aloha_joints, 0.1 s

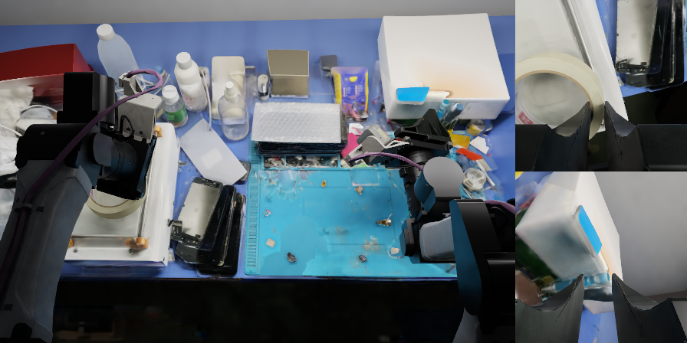R joints 1 114 37 76 -2 -69, 484 -258 127, 100 5 -2, 4 -35 94, 26. L joints 1 87 80 -59 6 17, 324 234 180, 39 -11 -92, -29 -96 -2, 13. Camera 4 -1 867, 45 5 -89, 2 -100 -5
[0.010, 1.526, 1.389, -1.031, 0.111, 0.289, 0.15, 0.017, 1.986, 0.640, 1.320, -0.027, -1.212, 0.30]

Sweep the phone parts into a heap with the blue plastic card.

[0.034, 1.529, 1.394, -1.033, 0.130, 0.310, 0.00, 0.019, 1.989, 0.642, 1.326, -0.026, -1.213, 0.30]
